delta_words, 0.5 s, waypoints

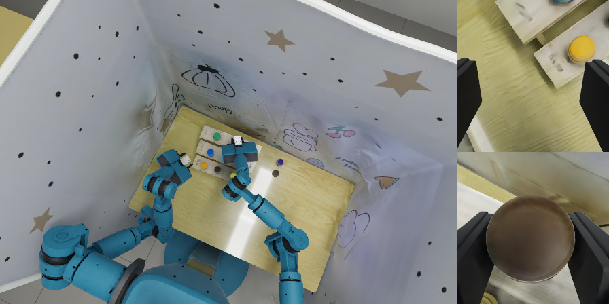R 35 1181 296, -6 77 64, 100 0 9, 34. L -189 1188 210, 28 87 42, 56 21 -80, 49. Camera 1416, 0 98 20, 100 0 0

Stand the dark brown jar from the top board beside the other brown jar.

R right 42 up 1 near 27 tipaway 0 close 11 L up 2 away 2 tipaway 0 open 1
